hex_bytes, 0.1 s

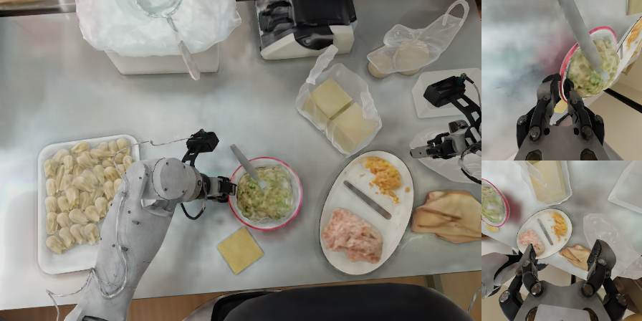R 397 814 289, -30 92 24, 88 18 43, 104. L -24 954 223, 55 83 12, 84 -54 -8, 5. Camera 1005, 0 95 30, 100 0 0

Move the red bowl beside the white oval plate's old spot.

80080080080080080021C8087F6803800800800D1F
